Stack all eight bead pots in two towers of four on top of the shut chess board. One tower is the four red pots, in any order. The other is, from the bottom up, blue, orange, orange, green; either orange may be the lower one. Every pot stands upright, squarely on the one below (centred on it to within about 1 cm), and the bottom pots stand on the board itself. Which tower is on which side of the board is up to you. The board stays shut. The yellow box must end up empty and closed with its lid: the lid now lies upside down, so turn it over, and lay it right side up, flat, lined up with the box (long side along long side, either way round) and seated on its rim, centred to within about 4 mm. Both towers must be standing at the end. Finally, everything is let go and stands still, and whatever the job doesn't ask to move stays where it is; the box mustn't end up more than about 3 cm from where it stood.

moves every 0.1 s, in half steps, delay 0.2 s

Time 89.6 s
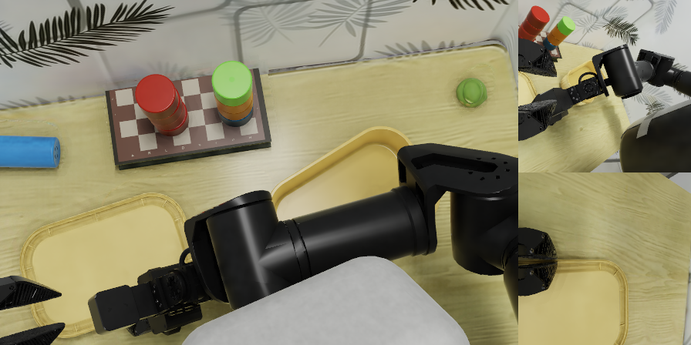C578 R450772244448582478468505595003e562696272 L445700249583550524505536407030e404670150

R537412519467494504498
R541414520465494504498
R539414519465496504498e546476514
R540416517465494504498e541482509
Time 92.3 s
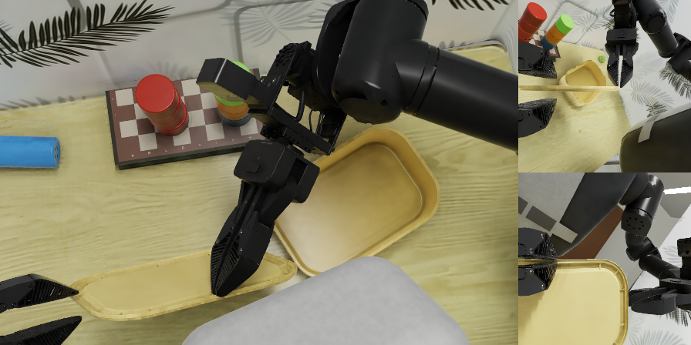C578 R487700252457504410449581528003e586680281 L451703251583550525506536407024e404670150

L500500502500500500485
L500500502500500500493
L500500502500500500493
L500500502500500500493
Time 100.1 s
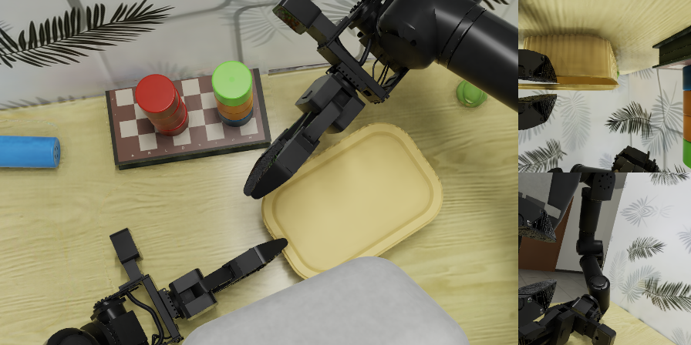C578 R495715281434506425482596523049e588677282 L508761273587504549503400502013e430712178

L493506495
L489512492
L486516489
L486516489
L484514489
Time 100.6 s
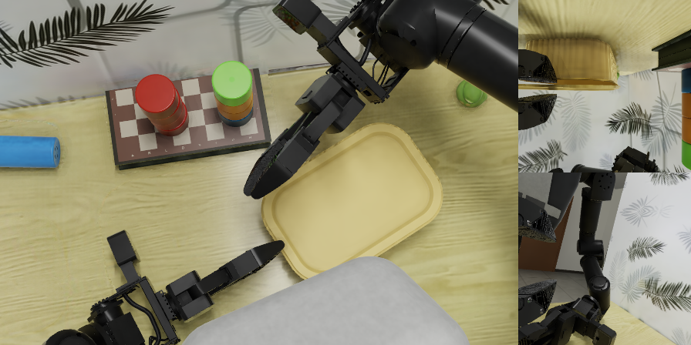C578 R495715281434506425482596523049e588677282 L506762272587504549503400502013e429712178

L482514489
L473504483500500500506
L467496480500500500506
L470492484500500502505
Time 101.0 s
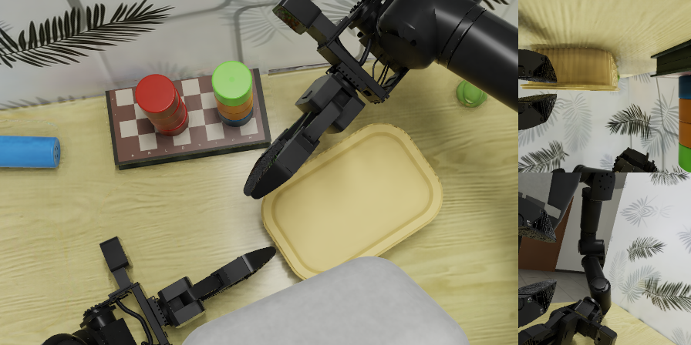C578 R495715281434506425482596523049e588677282 L502764270587503549503400502014e427710177

L467478482500500502523
L458466476500500500522
L469480482500500500516
L489494492500500500506
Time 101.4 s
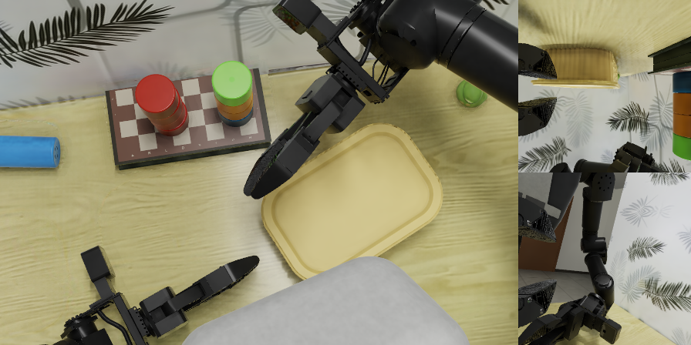C578 R495715281434506425482596523049e588677282 L495760266587504549503400502034e423708174

hold
hold
hold
hold
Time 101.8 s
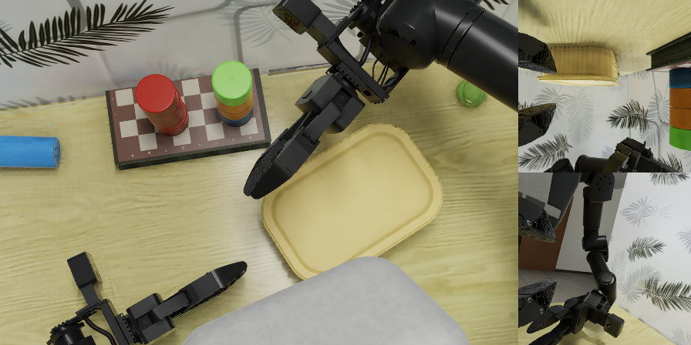C578 R495715281434506425482596523049e588677282 L494759265587504549503400502039e421706172

hold
hold
hold
hold
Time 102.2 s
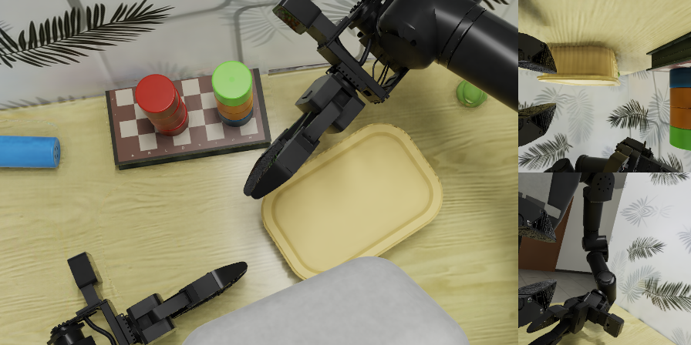C578 R495715281434506425482596523049e588677282 L494759265587504549503400502039e421706172

hold
hold
hold
hold
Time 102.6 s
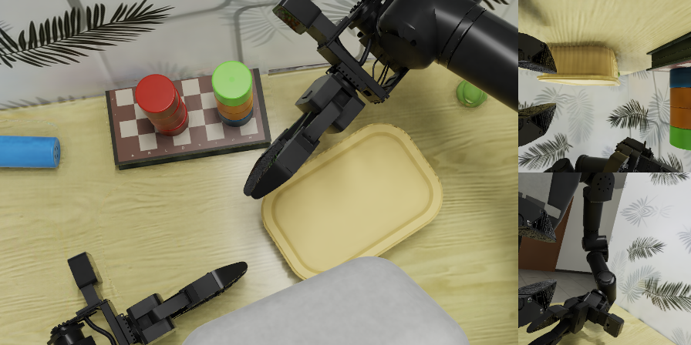C578 R495715281434506425482596523049e588677282 L494759265587504549503400502039e421706172

hold
hold
hold
hold
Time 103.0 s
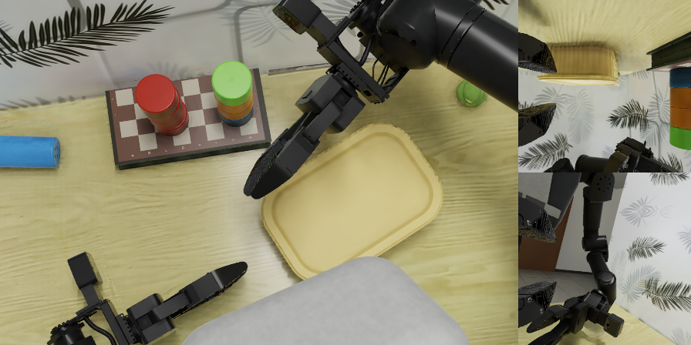C578 R495715281434506425482596523049e588677282 L494759265587504549503400502039e421706172

done
